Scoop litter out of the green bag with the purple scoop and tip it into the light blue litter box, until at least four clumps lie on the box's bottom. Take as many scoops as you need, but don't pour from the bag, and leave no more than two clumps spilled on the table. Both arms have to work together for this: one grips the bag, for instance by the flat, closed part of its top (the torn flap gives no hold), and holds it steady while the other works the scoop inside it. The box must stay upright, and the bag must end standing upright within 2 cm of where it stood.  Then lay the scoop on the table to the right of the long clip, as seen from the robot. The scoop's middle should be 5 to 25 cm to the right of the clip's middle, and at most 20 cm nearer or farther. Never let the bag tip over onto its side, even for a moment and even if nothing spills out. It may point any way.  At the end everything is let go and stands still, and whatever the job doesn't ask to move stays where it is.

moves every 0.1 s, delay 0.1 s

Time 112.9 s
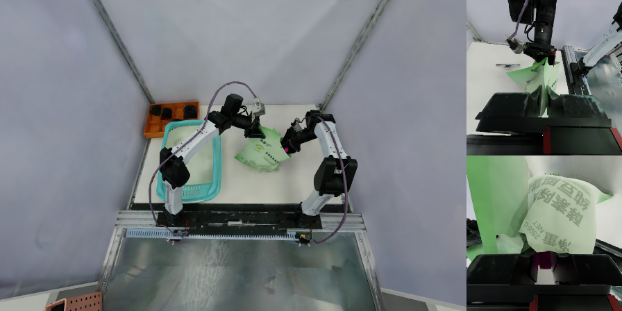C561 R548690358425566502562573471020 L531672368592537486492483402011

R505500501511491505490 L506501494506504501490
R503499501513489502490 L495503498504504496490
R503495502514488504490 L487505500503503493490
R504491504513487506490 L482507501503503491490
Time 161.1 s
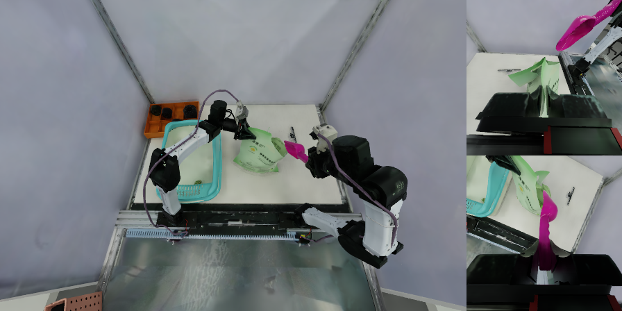C561 R563647320478569569591490539020 L520676370597519482485486402011

L477500495
L468499498500497499490
L463497502500494498490
L458495509500490497490
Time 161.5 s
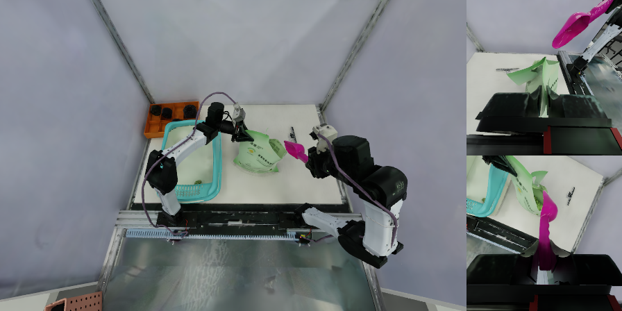C561 R563647320478569569591490539020 L517676367597518481483487402011

L452494517500486497490
L446494523498483497490
L444496527497480498490
L444497527497480498490
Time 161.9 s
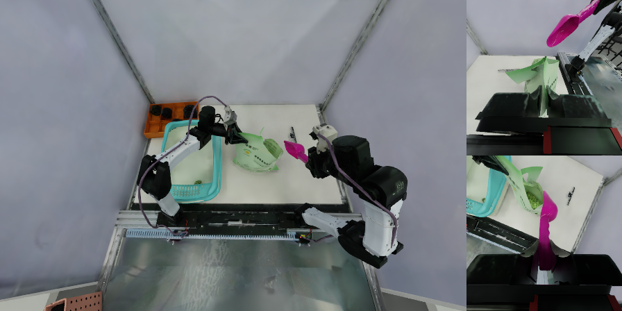C561 R563647320478569569591490539020 L509675365598513484485489402011

L445499525497480498490
L448501522498481498490
L451502520498482499490
L460503518499485499490
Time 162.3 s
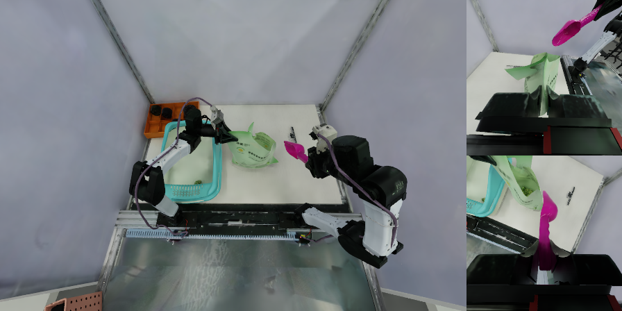C561 R563647320478569569591490539020 L498674367599509494496488401011

L467503517499487500490
L474503515499489500490
L478503514499490501490
L484503514500492501490
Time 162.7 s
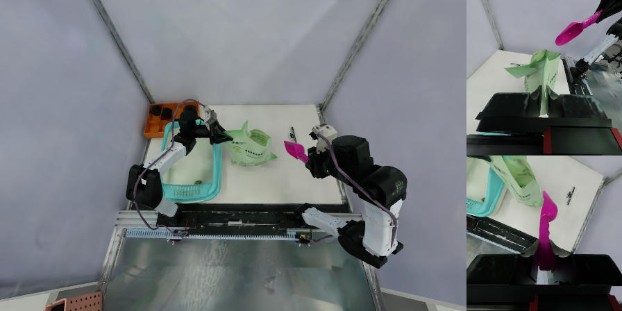C561 R563647320478569569591490539020 L494674368600508499500486401011

L488503514500493502490
L498503514500495503490
L508502515500498504490
L518502514500500504490
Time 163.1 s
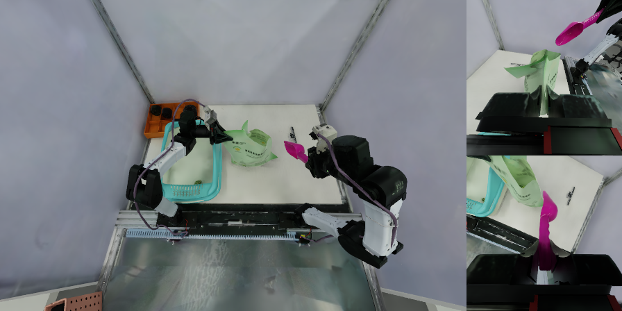C561 R563647320478569569591490539020 L494674369600508499500486401011

L523504512501502505490
L523504508501503505490
L522504507501503505490
L521504505501502505490
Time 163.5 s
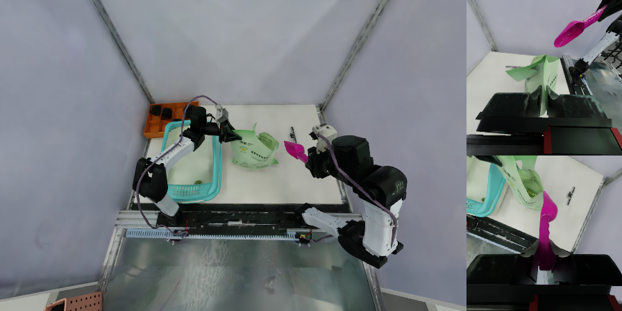C561 R563647320478569569591490539020 L505674368599511491492487401010

L520503504501502505490
L518502505501500505491
L516501507501498505490
L511499509501496505490
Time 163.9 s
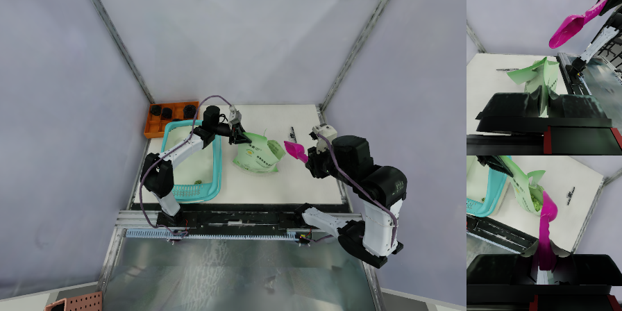C561 R563647320478569569591490539020 L516676365597515483485486402010

L509499509502495504490
L510499507503496503490
L510500505504496502490
L508501505504497501490
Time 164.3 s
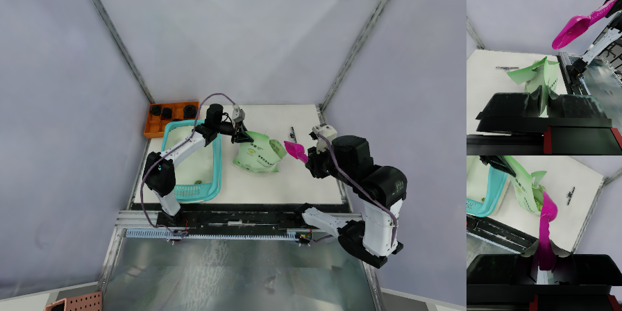C561 R563647320478569569591490539020 L517676366597518485488484402010

L506501505504497501490
L505502505504498501490
L505502506504498501490
L505502505504498501490
L505502505504498501490
L505502505504498501490
L505502505504498501490
L505502505504498501490
L505502505504498501490
L505502505504498501490
L505502505504498501490
L505502505504498501490
R499501502 L505502505504498501490
R499501503500499499490 L505502505504498501490
R497503508498496497490 L505502505504498501490
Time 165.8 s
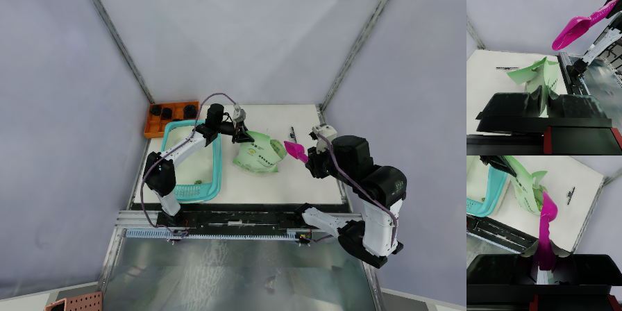C561 R563648320478569569591490539020 L518675366597518485488484402010

R494504512497493495490 L505502505504498501490
R490507519495490493490 L504502506504498501490
R485510523494487491490 L504502505504498501490
R483512525493486491490 L504502505504498501490
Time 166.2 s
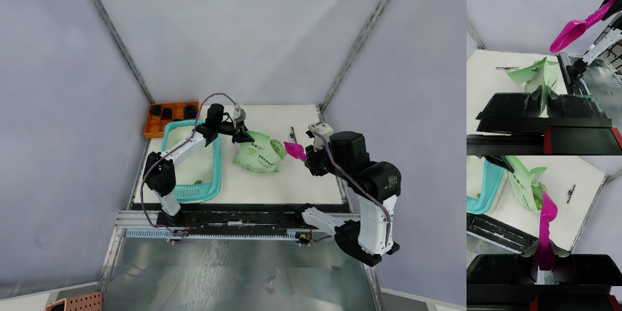C561 R563649323479573565590487543020 L518675366597518485488484402010

R482513524494487491490 L504502505504498501490
R484514522495485489490 L504502505504498501490
R486515522495483487490 L504502505504498501490
R487516522494481486490 L504502505504498501490
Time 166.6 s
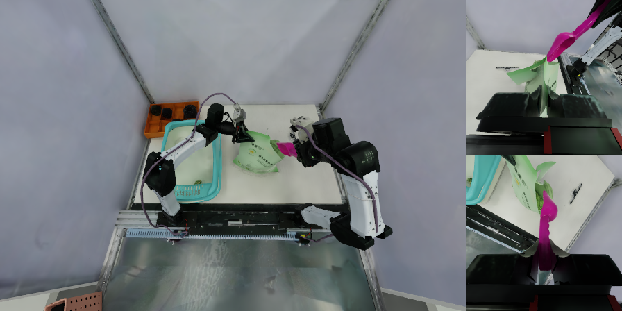C561 R559654331481581555583483554020 L518675366597518485488484402010

R488516523494480485490 L504502505504498501490
R488517524493482489490 L504502505504498501490
R488516524493485492490 L504502505504498501490
R488515523491491499490 L505502505504498501490
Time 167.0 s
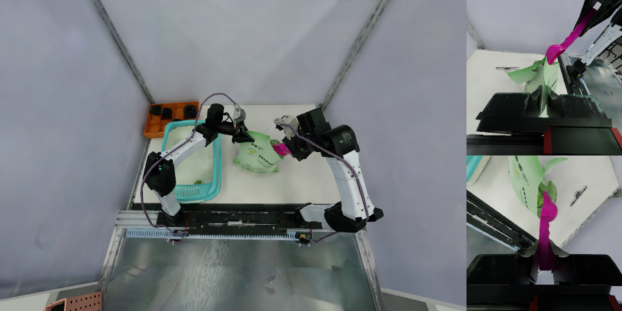C561 R556660339484588544571479568020 L518675366597518485488484402010

R489515524489497505490 L504502505504498501490
R489517522486503510490 L504502505504498501490
R488518520484507513490 L504502505504498501490
R486519515481512516490 L504502505504498501490
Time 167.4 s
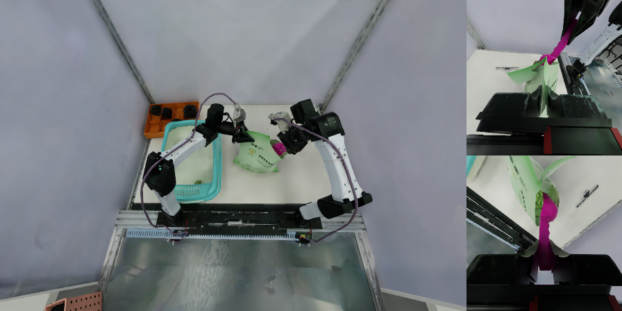C561 R555667347482593532571489570020 L518675366597518485488484402010

R486518511479518519490 L504502505504498501490
R487515507478525519490 L504502505504498501490
R488512503477529519490 L504502505504498501490
R488510500477533518490 L504502505504498501490
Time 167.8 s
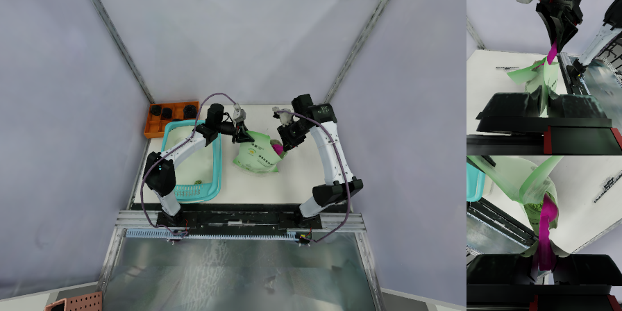C561 R554674352474595519582512556020 L518675366597518485488484402010

R489509498476535516490 L504502505504498501490
R490508496475537514490 L504502505504498501490
R490509494474538513490 L504502505504498501490
R491508493474539511490 L504502505504498501490
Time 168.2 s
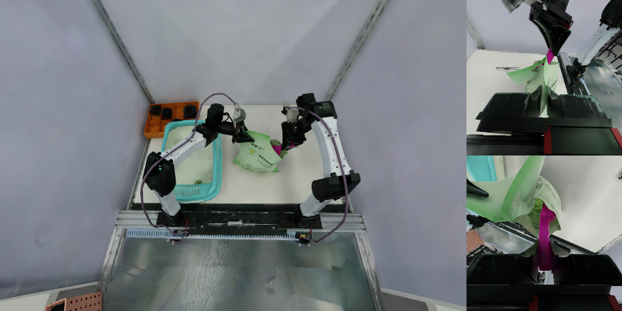C561 R552676354466593513592530523020 L518675366597518485488484402010

R491507493474540510490 L504502505504498501490
R491505494474541509490 L504502505504498501490
R491505494474541508490 L504502505503498501490
R492505494477536506490 L504502505504498501490
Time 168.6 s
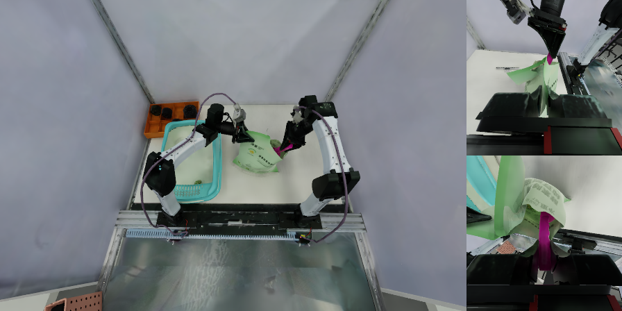C561 R551678354463592508591538482020 L518675366597518485488484402010

R493503494479531505490 L504502505504498501490
R494505496484518504490 L504502505504498501490
R495508497487507503490 L504502505504498501490
R494513494489501502490 L504502505504498501490
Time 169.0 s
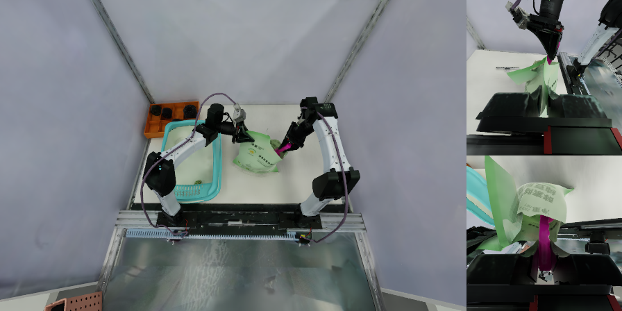C561 R550679355462592506581537455020 L518675366597518485488484402010

R493515490491500502490 L504502505504498501490
R493514487493499502490 L504502505504498501490
R493510487495499503490 L504502505503498501490
R493503489497499503490 L504502505504498501490
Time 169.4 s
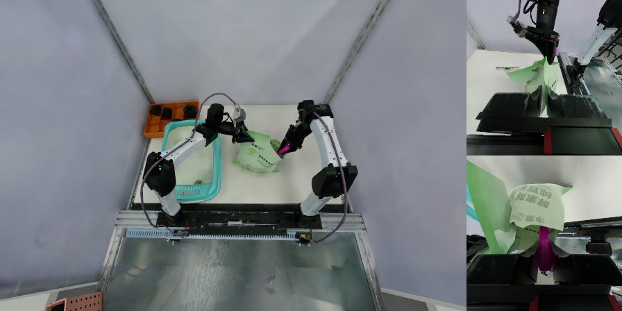C561 R550684355461592500581534452020 L518675366597518485488484402010

R494503490497499502490 L504502505504498501490
R495502491497499501490 L504502505504498501490
R496502491496499501490 L504502505504498501490
R496501490496499501490 L504502505504498501490
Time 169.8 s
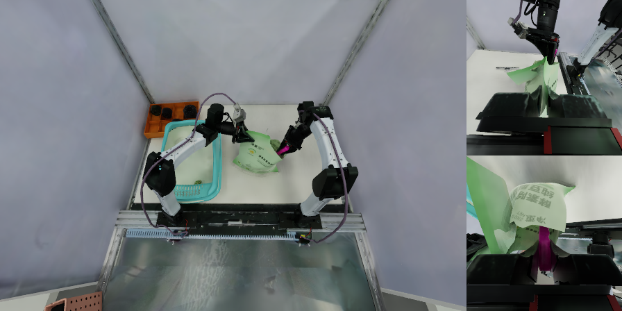C561 R549685355459591502580537453020 L518675366597518485488484402010

R497501490496499500490 L504502505504498501490
R497501490496499500490 L504502505504498501490
R497501490496499500490 L504502505504498501490
R497501490496500500490 L504502505504498501490
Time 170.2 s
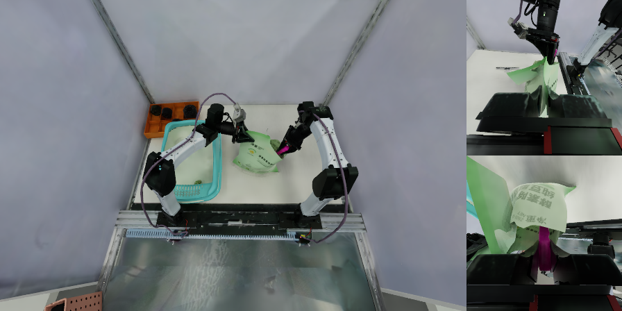C561 R549685355459591502580537453020 L518675366597518485488484402010

R498501491496499500490 L504502505503498501490
R499501492496500500490 L504502505503498501490
R500501495497500499490 L504502505504498501490
R501501496497500499490 L504502505504498501490
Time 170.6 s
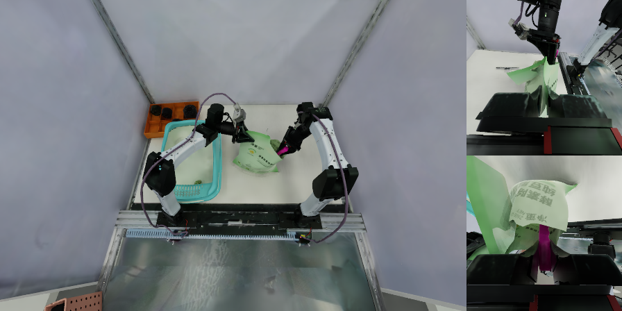C561 R548685354458591501580537453020 L518675366597518485488484402010

R501501496 L504502505504498501490
R501501496 L504502505504498501490
R501501497 L504502505504498501490
L504502505504498501490
R502501502 L504502505504498501490
R502501502 L504502505504498501490
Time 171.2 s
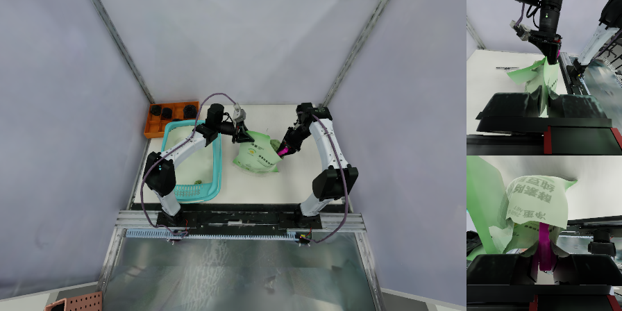C561 R547685352458591499580536453020 L518675366597518485488484402010

R502501502 L504502505504498501490
R501501502 L504502505504498501490
R501500502 L504502505504498501490
R501500502 L504502505504498501490
R501500502 L504502505504498501490
R501500502 L504502505504498501490
L504502505503498501490
L504502505504498501490
L504502505504498501490
R501500501501501500514 L504502505504498501490
R501500501501501500506 L504502505504498501490
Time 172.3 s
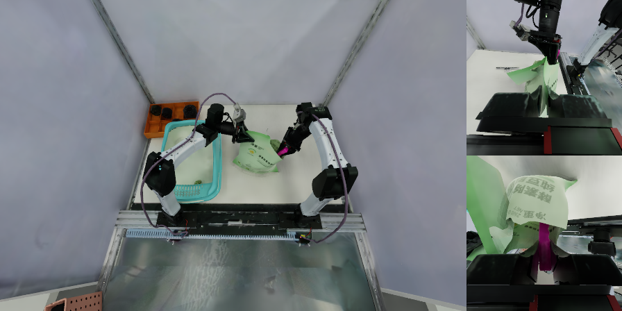C561 R547685352458591498580536453020 L518675366597518485488484402010

R501501501501501500505 L504502505504498501490
R498499502 L504502505504498501490
R497498503502500502500 L504502505504498501490
R497498503503500502500 L504502505504498501490
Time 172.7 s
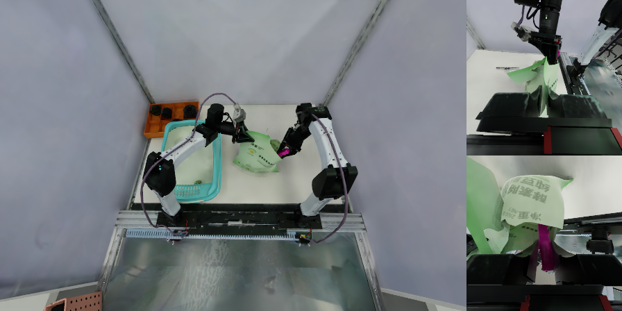C561 R548686352461592496581533451026 L518675366597518485488484402010

R497497503503500502500 L504502505504498501490
R498495503503500502500 L504502505504498501490
R499492501502500502500 L504502505504498501490
R501489500 L504502505504498501490
R501486499 L504502505504498501490
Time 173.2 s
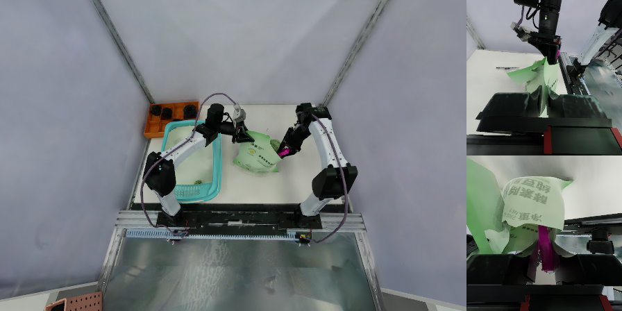C561 R548686352461592497581533451026 L518675366597518485488484402010

R501487499 L504502505504498501490
R501488499 L504502505504498501490
R500491499 L504502505503498501490
R500492499 L504502505503498501490
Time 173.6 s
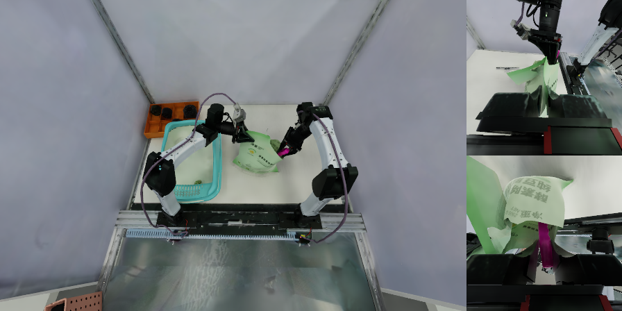C561 R549685352460592497581533451026 L518675366597518485488484402010

R500492500501499502475 L504502505504498501490
R500492500501499502475 L504502505504498501490
R501495499501499500481 L504502505504498501490
R501498499501499500481 L504502505504498501490
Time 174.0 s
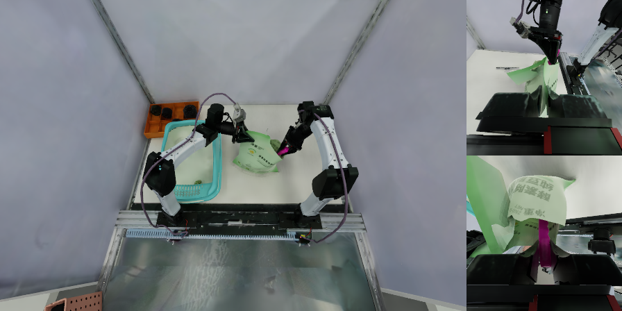C561 R548683352459591499580535451021 L518675366597518485488484402010

R500500499500499500481 L504502505504498501490
L504502505504498501490
L504502505504498501490
L504502505504498501490
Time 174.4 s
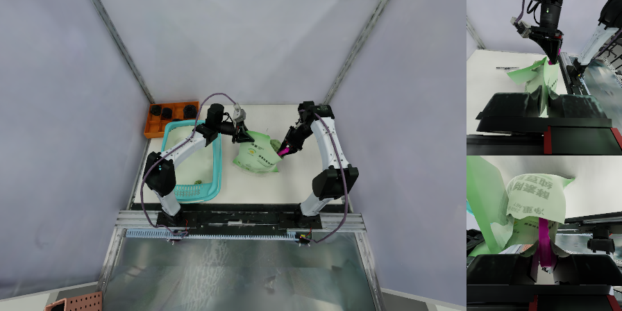C561 R549683352459591498580535451021 L518675366597518485488484402010

L504502505504498501490
L504502505504498501490
L504502505504498501490
L504502505504498501490
L504502505503498501490
L504502505503498501490
L504502505504498501490
L504502505504498501490
L504502505504498501490
L504502505504498501490
R500500501500500500514 L504502505504498501490
R500500500501500500505 L504502505504498501490
R500500501501500500505 L504502505504498501490
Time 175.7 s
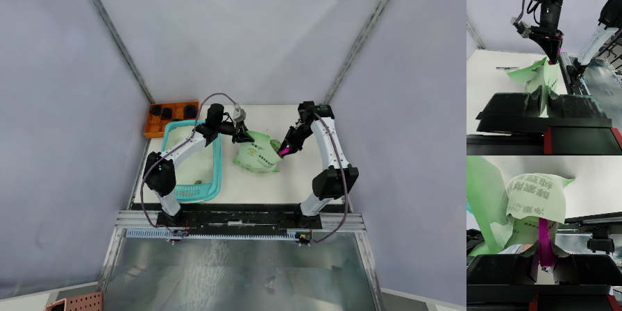C561 R549683352459591498580535452025 L518675366597518485488484402010

L504502505503498501490
L504502505503498501490
L504502505504498501490
L504502505504498501490
R501498500 L504502505504498501490
R502495499 L504502505504498501490
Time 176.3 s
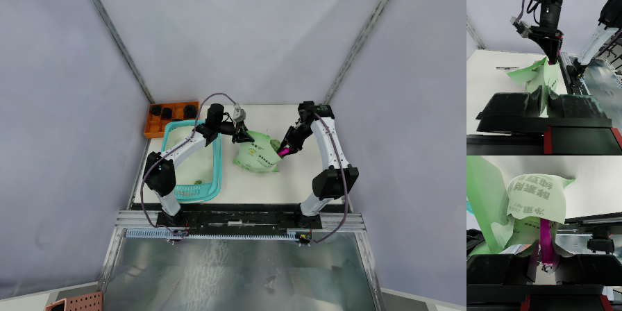C561 R549683352459591498580535452026 L518675366597518485488484402010

R503493498 L504502505504498501490
R504491497 L504502505504498501490
R504493496 L504502505504498501490
R503496495 L504502505504498501490
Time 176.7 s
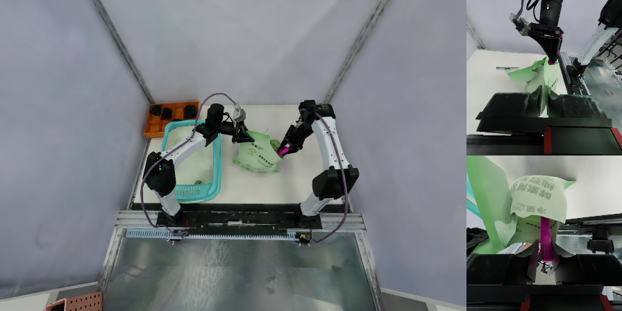C561 R549681353459591500580536453026 L518675366597518485488484402010

R502498495497499500475 L504502505504498501490
R502498495498499500475 L504502505504498501490
R501498496498500500481 L504502505504498501490
R501499496498500500481 L504502505504498501490
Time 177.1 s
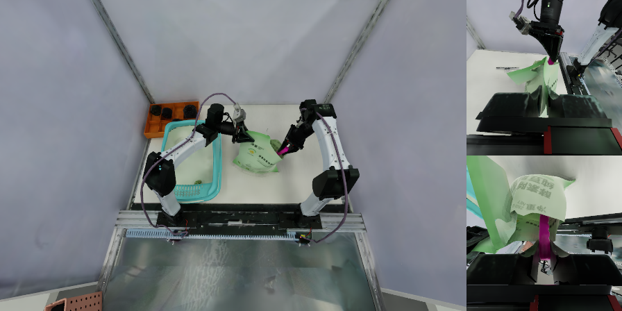C561 R549680352459591500580536453020 L518675366597518485488484402010

R501499497498500500481 L504502505504498501490
R501500498 L504502505503498501490
L504502505504498501490
L504502505504498501490
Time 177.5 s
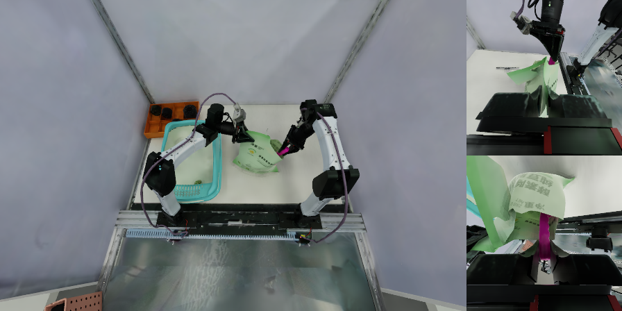C561 R550680351459591499580536452020 L518675366597518485488484402010

L504502505504498501490
L504502505504498501490
L504502505504498501490
L504502505504498501490
L504502505504498501490
L504502505504498501490
L504502505504498501490
L504502505503498501490
L504502505503498501490
L504502505504498501490
R500503497500504503490 L504502505504498501490
R500507493501507505490 L504502505504498501490
R499510494502504507490 L504502505504498501490
R498510496503499506490 L504502505504498501490
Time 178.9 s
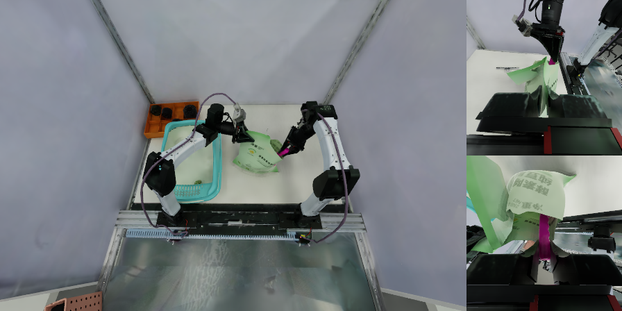C561 R550681350455589499578538450020 L518675366597518485488484402010

R497511500503495504490 L504502505504498501490
R496512502503493504490 L504502505504498501490
R497511503500499504490 L504502505503498501490
R499510504497505504490 L504502505504498501490
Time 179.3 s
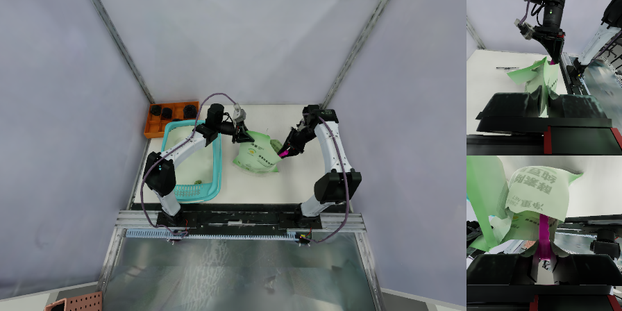C561 R548682350450586500576545453020 L518675366597518485488484402010

R501509504491515504490 L504502505504498501490
R502509504487522505490 L504502505504498501490
R501508503485525505490 L504502505504498501490
R501508503485524504490 L504502505504498501490
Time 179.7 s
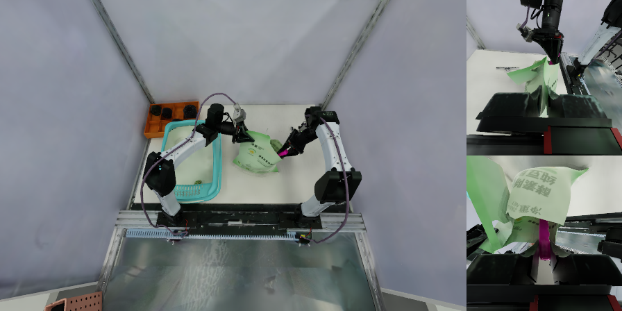C561 R548683351443582501567547442020 L518675366597518485488484402010

R500507501490517501490 L504502505504498501490
R501508501494510499490 L504502505503498501490
R500508499503495496490 L504502505503498501490
R501508499510483493490 L504502505504498501490
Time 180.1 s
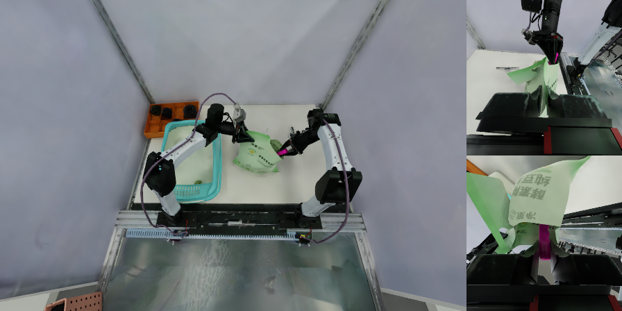C561 R548683352439579502555544429020 L518675366597518485488484402010

R500508497521466490490 L504502505504498501490
R499508497529452486490 L504502505504498501490
R500508497531448486490 L504502505504498501490
R502507496530449487490 L504502505504498501490
